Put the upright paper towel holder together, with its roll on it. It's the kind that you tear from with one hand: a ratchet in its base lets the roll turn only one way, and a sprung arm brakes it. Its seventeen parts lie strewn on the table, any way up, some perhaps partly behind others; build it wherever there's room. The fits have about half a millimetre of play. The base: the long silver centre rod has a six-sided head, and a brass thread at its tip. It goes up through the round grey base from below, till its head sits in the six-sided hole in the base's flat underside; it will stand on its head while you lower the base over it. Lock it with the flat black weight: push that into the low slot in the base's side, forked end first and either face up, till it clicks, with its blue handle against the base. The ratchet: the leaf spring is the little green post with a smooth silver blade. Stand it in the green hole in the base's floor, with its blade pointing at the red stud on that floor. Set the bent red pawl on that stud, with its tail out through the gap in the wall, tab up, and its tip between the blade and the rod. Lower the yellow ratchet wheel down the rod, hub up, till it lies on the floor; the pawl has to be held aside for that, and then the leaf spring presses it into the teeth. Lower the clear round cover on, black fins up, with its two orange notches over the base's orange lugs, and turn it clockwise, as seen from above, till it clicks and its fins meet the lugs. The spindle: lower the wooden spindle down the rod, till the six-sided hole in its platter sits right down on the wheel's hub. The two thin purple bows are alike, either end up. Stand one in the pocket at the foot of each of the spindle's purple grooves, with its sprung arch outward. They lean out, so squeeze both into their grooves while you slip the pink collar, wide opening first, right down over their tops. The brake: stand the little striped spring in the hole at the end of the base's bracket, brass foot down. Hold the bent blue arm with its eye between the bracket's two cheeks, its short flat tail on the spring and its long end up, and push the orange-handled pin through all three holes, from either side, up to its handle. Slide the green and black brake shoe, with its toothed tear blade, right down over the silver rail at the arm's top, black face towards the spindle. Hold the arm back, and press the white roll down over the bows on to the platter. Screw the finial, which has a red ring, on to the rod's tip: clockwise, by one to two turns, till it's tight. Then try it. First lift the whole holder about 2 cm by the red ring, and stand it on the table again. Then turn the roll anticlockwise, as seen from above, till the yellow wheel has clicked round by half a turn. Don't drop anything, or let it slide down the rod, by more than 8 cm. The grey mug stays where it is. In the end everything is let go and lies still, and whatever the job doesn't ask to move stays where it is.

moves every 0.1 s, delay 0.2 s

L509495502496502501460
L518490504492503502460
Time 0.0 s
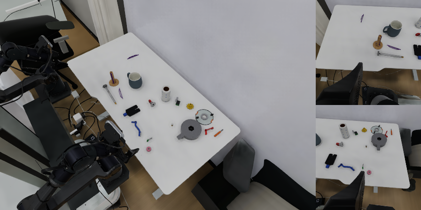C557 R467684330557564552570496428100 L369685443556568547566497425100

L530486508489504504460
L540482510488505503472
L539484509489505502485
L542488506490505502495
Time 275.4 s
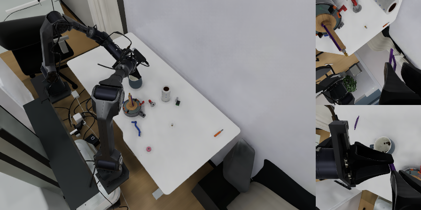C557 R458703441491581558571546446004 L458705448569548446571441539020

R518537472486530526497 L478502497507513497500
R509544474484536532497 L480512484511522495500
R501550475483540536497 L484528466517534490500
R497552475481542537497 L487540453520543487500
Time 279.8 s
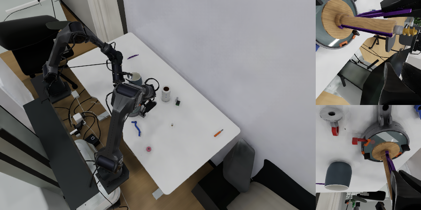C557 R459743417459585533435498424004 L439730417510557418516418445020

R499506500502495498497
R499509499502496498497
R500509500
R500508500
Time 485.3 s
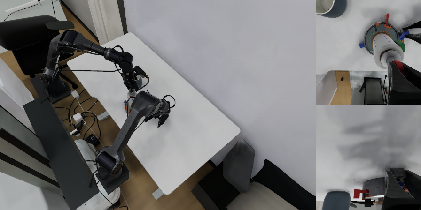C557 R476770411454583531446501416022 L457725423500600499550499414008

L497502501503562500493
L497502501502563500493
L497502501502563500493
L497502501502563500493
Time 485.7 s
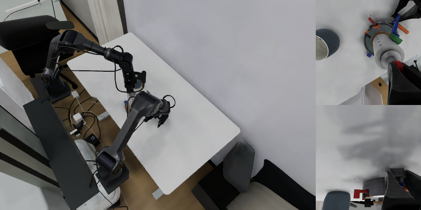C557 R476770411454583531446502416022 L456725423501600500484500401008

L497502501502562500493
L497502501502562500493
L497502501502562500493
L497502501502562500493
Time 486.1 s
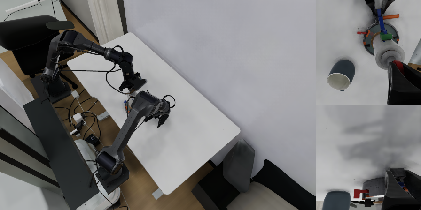C557 R476770411454583532446502416022 L456725423500600500424500434008

L498502501502561500493
L498502501502561500493
L498501500501552500493
L497501500501544500493
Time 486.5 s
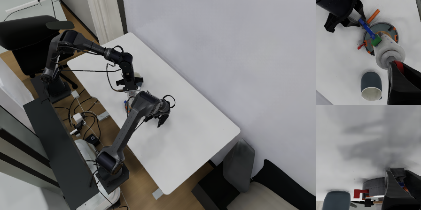C557 R476770411454583532446502416022 L456725424500600500400500497008

L498501500500527501493
L498501500500513501493
L498501500500504501493
hold
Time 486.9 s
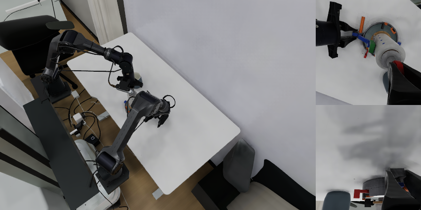C557 R476770411454583532446502416022 L456725424500600500406500535008

hold
L499501500499500500537
L499501500500500500537
L499501500500500500528
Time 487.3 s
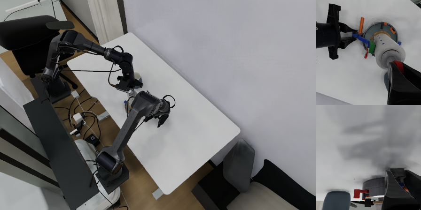C557 R476770411454583532446502416022 L456725424500600500406500535016

L498501499500500500508
L498501500
L498501500
hold
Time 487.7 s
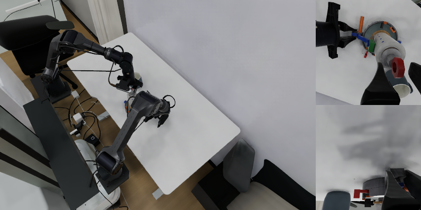C557 R476770411454583532446502416022 L456725425500600500406500535043

hold
hold
L501498500499487500500
L501496500499475500500
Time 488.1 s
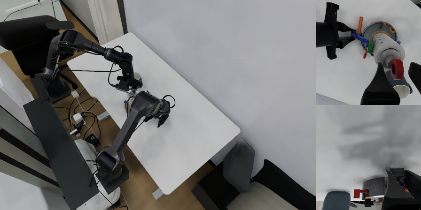C557 R476770411454583532446502416022 L456726425500600500406500535043

L501496500498456500500
L502495499498443500500
L502495499498434500500
L501494499498431500500
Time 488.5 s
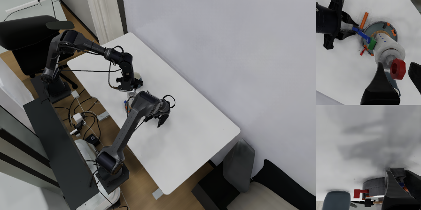C557 R476770411454583532446502416022 L455726425500600500400500498043

L501494500498430500500
L501494500498430500500
L501494500498429500500
L501494500498429500500
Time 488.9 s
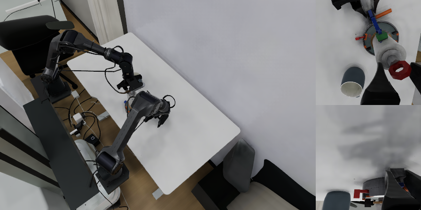C557 R476770411454583532446502416022 L455726424500600500430500429043

L500494500498429500500
L500494500498430500500
L500494499498430500500
L499495499498429501500
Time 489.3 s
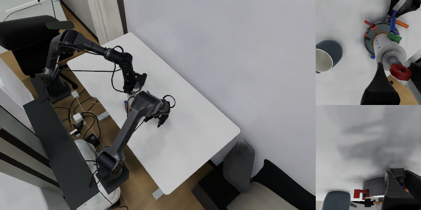C557 R476770411454583532446502416022 L456726424501600499500499400043

L499495499498430501500
L499495498498431501500
L499495498498441501500
L499495498498451501500
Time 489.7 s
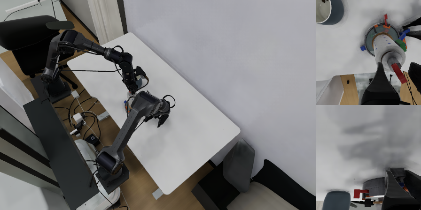C557 R476770411454583532446502416022 L456726424501600500570499429043

L500495498499470501460
L500495498500485500460
L500495499500495500470
L501495499500499500490
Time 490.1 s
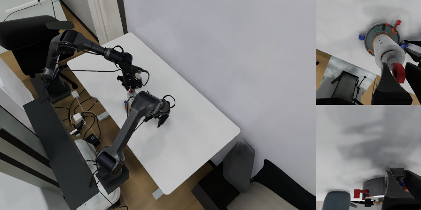C557 R476770411454583532446502416022 L456726423501600499593499464010

L501495499500499500492
L501495499500500500493
L501495499500500500493
L501496499
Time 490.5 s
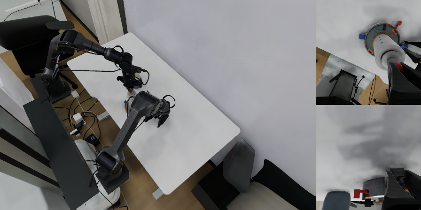C557 R476770411454583532446502416022 L456725423500600499594499465008

L501496499
L502496499
L502496499
L502496499
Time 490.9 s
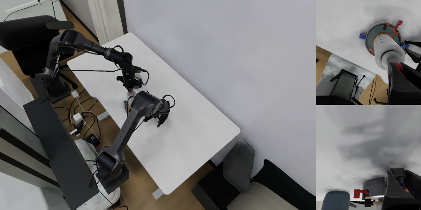C557 R475770411454583531446502416022 L456725423499600499594500465008

L502497499
L502497499
L502497499
L502497500
L502498500500510499493
L501500500501521499493
L501500500501536499493
L502500500501547498493
L502500501502554498493
L502500501502557498493
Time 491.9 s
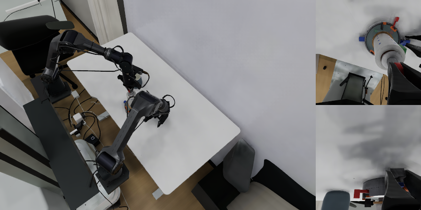C557 R475770411454583531446502416022 L456725423499600499579500439008

L502500501502558498493
L502500501502559498493
L502501502502559498493
L502501502502559498493
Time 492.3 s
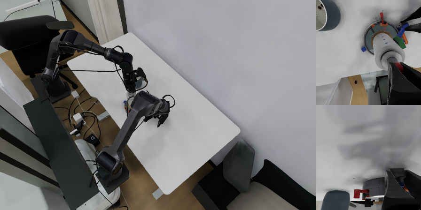C557 R475770411454583531446502416022 L456726423499600499529499404008

L502500502502558497493
L501500502502558498493
L501501502502558498493
L501501502502558498493
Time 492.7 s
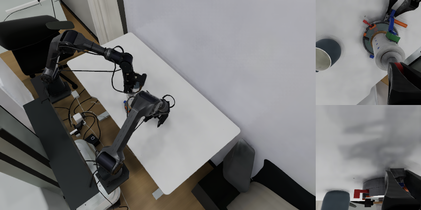C557 R475770411454583531446502416022 L455726423499600499467499406008

L501500502502558498493
L501501503502559498493
L501501503502559498493
L501500502502559498493
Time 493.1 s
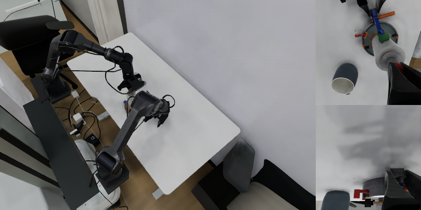C557 R475770411453583531446502416022 L455726424499600499417498444008

L501501502501557498493
L501501502501557498493
L502500502501549498493
L501500502501541498493
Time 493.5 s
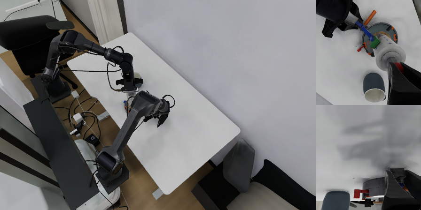C557 R475770411453583531446501416022 L456726424499600500400499504008

L501500502500525498493
L501500502500513498493
L501500502500505499493
hold
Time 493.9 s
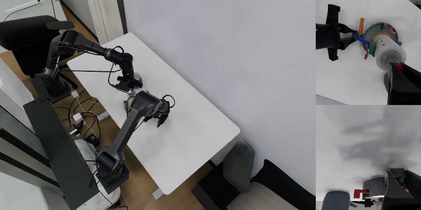C557 R475770411453583531446501416022 L456726424499600500407500538008

L501500502
hold
hold
hold
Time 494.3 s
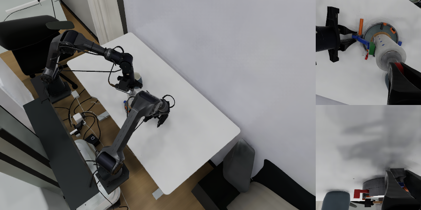C557 R475770411453583531446501416022 L456726424499600500408500539008

L500500501499500499537
L500500501499499499537
L499502500500499500528
L496510500500499503509
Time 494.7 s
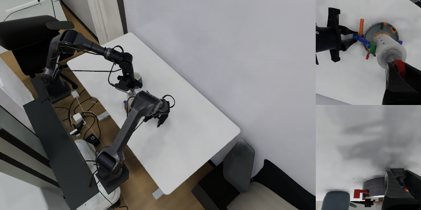C557 R475770411453583531446501416022 L457723424503600499408503540035

L494512500500500504500
L495511501500500504500
L495509500500500503500
L496506500
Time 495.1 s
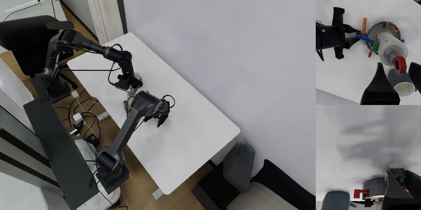C557 R475770411453583531446501416022 L457724424503600499408503540043

L498503500
L500501500500487501500
L501500499500475501500
L501499500499456500500
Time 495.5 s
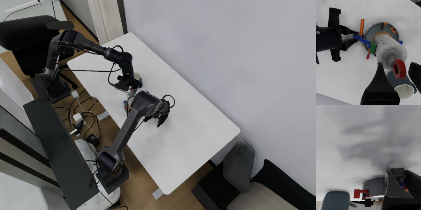C557 R475770411453583531446501416022 L456725424501600499408501538043

L502498501499444500500
L502497502499435500500
L501497502499432500500
L501498502499431500500
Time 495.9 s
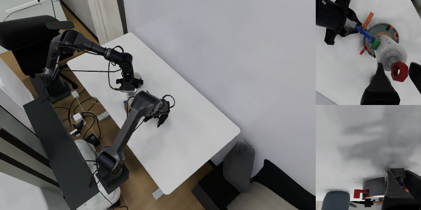C557 R475770411453583531446501416022 L456726424500600499401500484043

L501498502499430500500
L500497502499430500500
L500497502499430501500
L500497502499430501500
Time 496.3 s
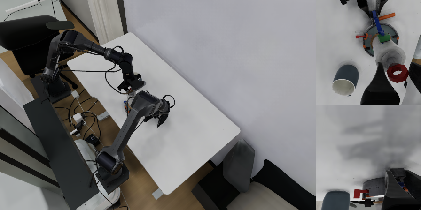C557 R475770411453583531446501416022 L455726423500600498442499419043

L500496502499430501500
L501496502500430500500
L501496502499430501500
L501496501499431501500
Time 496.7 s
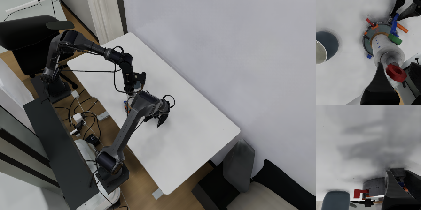C557 R475770411453583531446501416022 L456726423501600498516498401043

L501496500499432501500
L501496501499442501500
L501496500500451501500
L501496500500471500500
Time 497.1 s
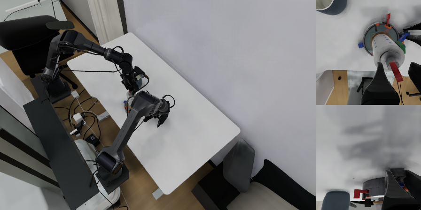C557 R475770411453583531446501416022 L456726423501600499579499439043

L501496500500485500500
L502496500500495499500
L502496500
L501496500
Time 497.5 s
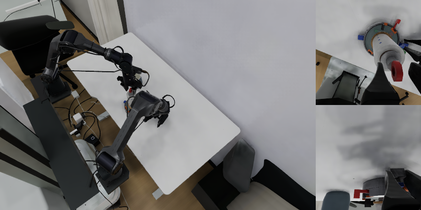C557 R475770411453583531446501416022 L456726423500600499592499460043

L501496500
L501496500
L501497500
L501497500
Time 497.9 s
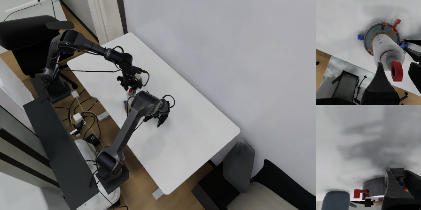C557 R475770411453583531446501416022 L456726423500600499592499461043

L501497500
L501497500
L501497500
hold
hold
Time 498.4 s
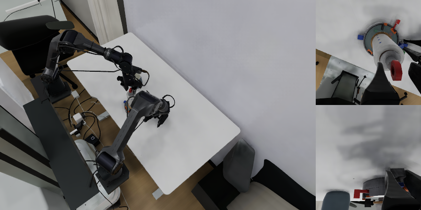C557 R475770411453583531446501416022 L457726423501600499592499461043

hold
hold
L499500500501501501486
L498500500501501501486
L498500500501501501462
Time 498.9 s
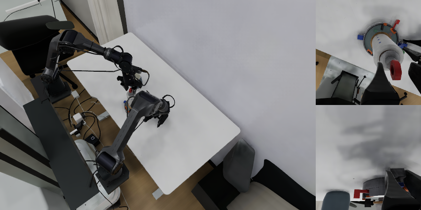C557 R475770411453583531446501416022 L457726423501600499592498461038

L499500500501501501469
L499501500501500501483
L499501500501500500492
L499501500501500500492
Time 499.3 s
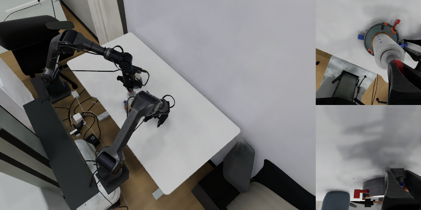C557 R475770411453583531446501416022 L456725423500600499592499461008

L500501500501501500493
hold
hold
hold
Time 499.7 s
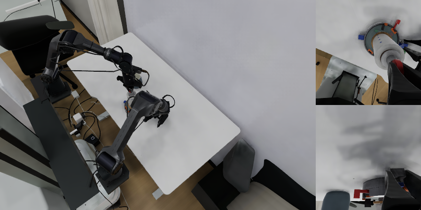C557 R475770411453583531446501416022 L456725423500600500592500461008

hold
L500501500500510500493
L501500500500519499493
L501501501501533499493
L501502501501542499493
L500502501501548500493
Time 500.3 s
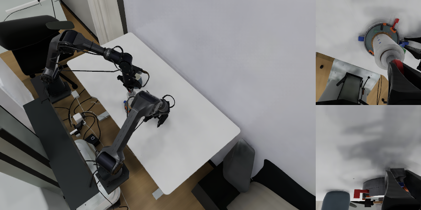C557 R475770411453583531446501416022 L456725423500600500584500446008

L500503501501551500493
L500503501501551500493
L500503501501552500493
L500503501501552499493
